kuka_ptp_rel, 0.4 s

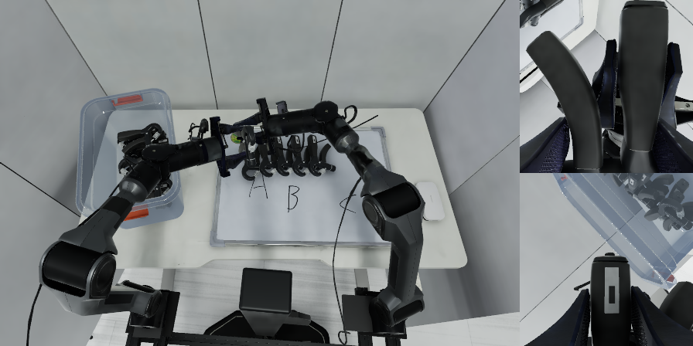R joints 27 119 -104 75 61 35, 397 75 289, 4 95 -30, -63 -21 -75, 28. L joints -13 84 -58 -89 43 -28, 353 62 308, 48 -83 -29, 69 16 70, 57. Camera -89 6 961, 47 2 -88, 3 -100 -1

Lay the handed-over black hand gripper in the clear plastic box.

R: PTP_REL {A1 0.07, A2 -0.28, A3 0.42, A4 0.24, A5 -0.20, A6 -0.18}
R: GRIP(46.9)
L: PTP_REL {A1 -0.23, A2 -0.20, A3 0.20, A4 0.02, A5 -0.26, A6 -0.04}
L: GRIP(15.3)
